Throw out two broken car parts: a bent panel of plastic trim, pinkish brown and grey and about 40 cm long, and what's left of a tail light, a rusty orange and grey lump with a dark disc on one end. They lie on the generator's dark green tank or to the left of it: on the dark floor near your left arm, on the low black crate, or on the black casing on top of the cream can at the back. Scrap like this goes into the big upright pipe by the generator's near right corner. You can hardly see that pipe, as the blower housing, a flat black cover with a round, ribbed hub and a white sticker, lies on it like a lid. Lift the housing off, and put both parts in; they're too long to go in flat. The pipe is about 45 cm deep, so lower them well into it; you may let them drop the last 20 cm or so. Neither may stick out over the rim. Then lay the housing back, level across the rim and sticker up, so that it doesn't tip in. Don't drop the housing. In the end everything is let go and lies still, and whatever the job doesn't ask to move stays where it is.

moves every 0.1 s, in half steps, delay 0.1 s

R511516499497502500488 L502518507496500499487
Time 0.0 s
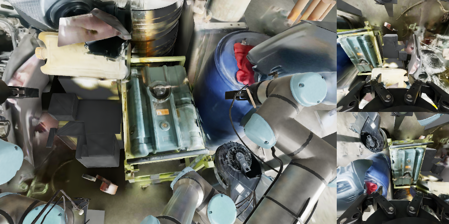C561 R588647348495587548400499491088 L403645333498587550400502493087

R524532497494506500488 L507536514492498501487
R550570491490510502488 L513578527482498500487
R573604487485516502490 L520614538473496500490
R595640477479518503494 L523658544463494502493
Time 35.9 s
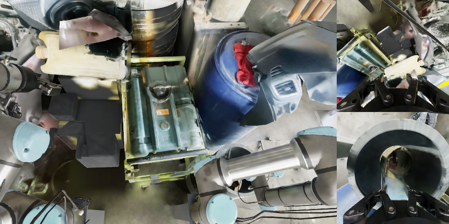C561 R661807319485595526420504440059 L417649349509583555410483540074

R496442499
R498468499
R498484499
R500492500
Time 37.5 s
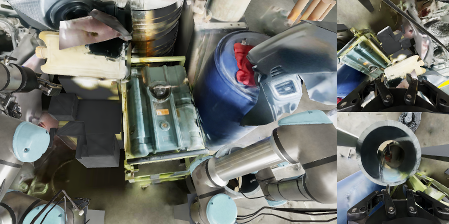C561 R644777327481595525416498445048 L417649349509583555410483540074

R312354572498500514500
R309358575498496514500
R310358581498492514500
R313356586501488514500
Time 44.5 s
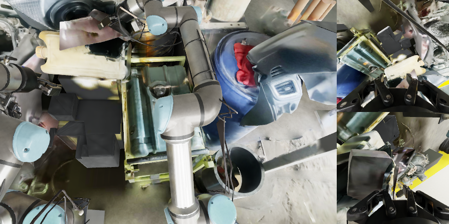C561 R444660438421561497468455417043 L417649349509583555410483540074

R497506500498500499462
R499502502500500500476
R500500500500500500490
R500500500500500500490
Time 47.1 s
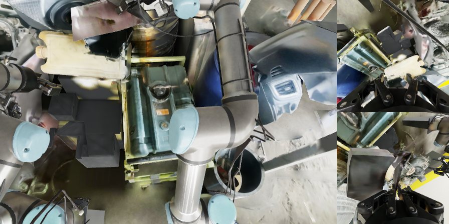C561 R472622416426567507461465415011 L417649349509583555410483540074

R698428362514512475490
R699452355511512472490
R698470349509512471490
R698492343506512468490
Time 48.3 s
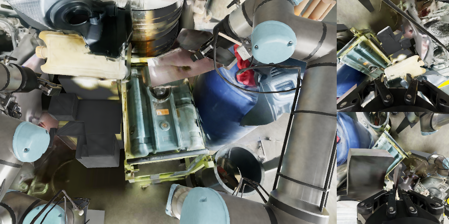C561 R539620365458589516441487420011 L417649349509583555410483540074

R668604341472506465490
R667608343468504467490
R667612346465504470490
R667616351461502471490
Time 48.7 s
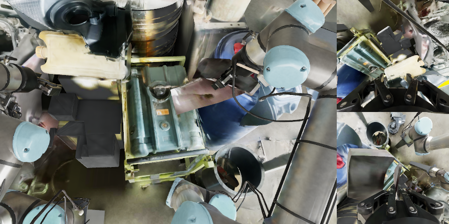C561 R563634345474596506437487424011 L417649349509583555410483540074

R667620354460502473490
R671624362459500477490
R673626369456500480490
R676632380457500486490
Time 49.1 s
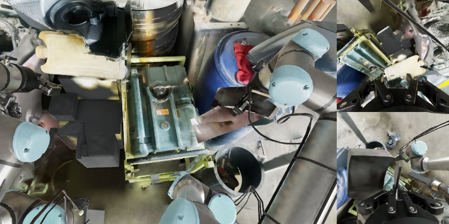C561 R583648327485598490434482427011 L417649349509583555410483540074

R677636392457498489490
R678644406461498493490
R679650420466498494490
R676660436471500496490
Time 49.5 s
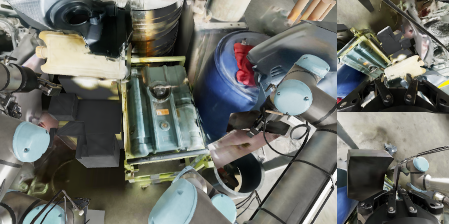C561 R605665315490596473433473430010 L417649349509583555410483540074

R672668449479500497491
R663680462486502498491
R657690472491502498491
R645700483498502496491
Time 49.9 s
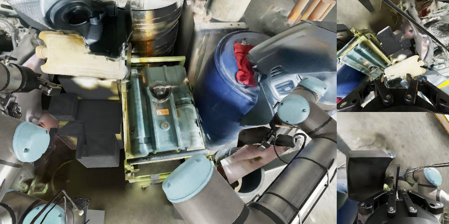C561 R626685309491593464433467433010 L417649349509583555410483540074

R637706492502502494491
R619702500507502492491
R603698507511504491491
R579666510512504492491
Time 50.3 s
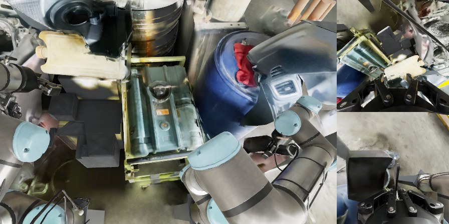C561 R643709308493593464432469434010 L417649349509583555410483540074

R559636509512502492491
R536590507510502495491
R521556503505500497491
R511530502
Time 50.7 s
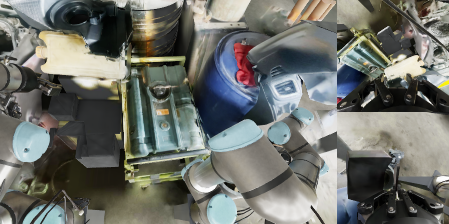C561 R651726309495595469430474433010 L417649349509583555410483540074

R506514500
R503506500
hold
hold
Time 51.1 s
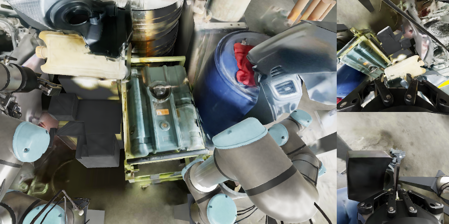C561 R652729309496595469430475433010 L417649349509583555410483540074

hold
R502520501
R502538501503500500491
R502570504
R502596507506500502491
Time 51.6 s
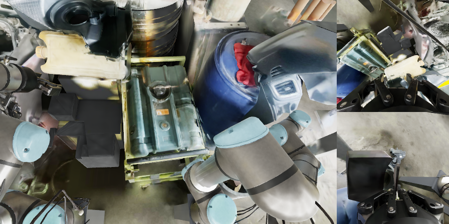C561 R652730310496595469430475433010 L417649349509583555410483540074

R502620507
R500638506
R500654503
R499664502
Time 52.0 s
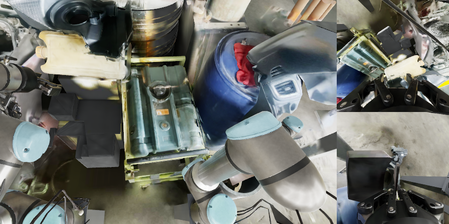C561 R652744310495596471430476432010 L417649349509583555410483540074

R499670502
R497674500
R497676500
R496676499
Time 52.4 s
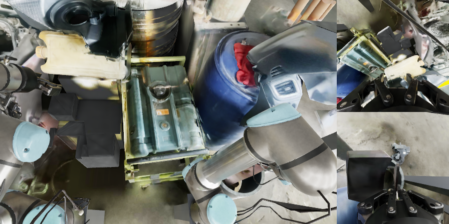C561 R652765311495596472430476432010 L417649349509583555410483540074

R496678499
R497678497
R497678497
R498678499
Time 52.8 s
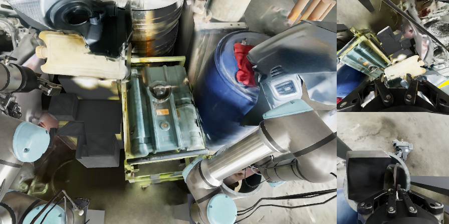C561 R652786311495596472430476432010 L417649349509583555410483540074

R500678500
R500678500
R498678499
R497678500
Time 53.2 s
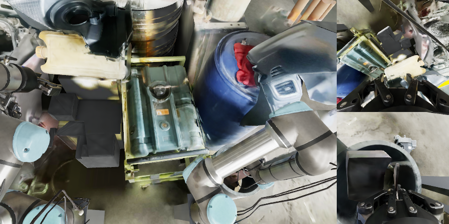C561 R652808311495596472430476432010 L417649349509583555410483540074

R497678500
R497676500
R498658499
R498638499
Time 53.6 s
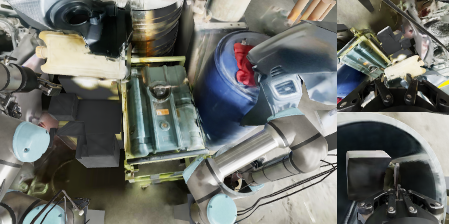C561 R652829311495596472430476432010 L417649349509583555410483540074

R498612499
R498594499
R500564500
R500542500
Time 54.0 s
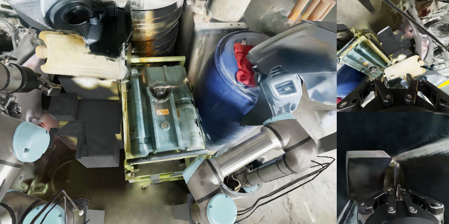C561 R652843310495596472430476432010 L417649349509583555410483540074

R500522500501500498535
R500512500501500498535
R500506500500500500535
R500502500500500500535
